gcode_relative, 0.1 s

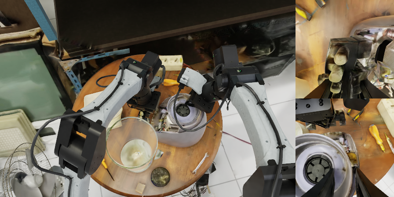R 352 -122 184, 21 45 -87, 91 -42 0, 34. L 357 19 91, -4 -13 -99, -29 -95 14, 32. Camera 19 -4 875, 44 3 -90, 1 -100 -2

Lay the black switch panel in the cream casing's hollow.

T1 G91 G1 X0.1 Y-0.7 Z3.1 A0.0 B-0.3 C0.1 S35.0
T2 G91 G1 X5.4 Y6.8 Z6.6 A-0.4 B-0.3 C1.4 S0.0
